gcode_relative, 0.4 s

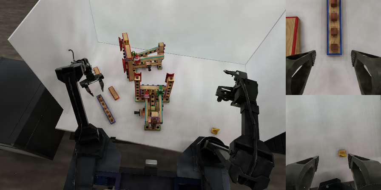R 221 -355 254, 19 -7 -98, -30 -95 1, 55. L 346 356 48, -42 -29 -86, -56 83 0, 61. Camera -197 31 996, 50 3 -87, 7 -100 1

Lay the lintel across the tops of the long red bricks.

T1 G91 G1 X-0.1 Y-0.7 Z-0.2 A0.0 B0.0 C0.0 S55.4
T2 G91 G1 X-5.3 Y-2.5 Z-9.9 A-0.8 B-0.4 C0.1 S61.0
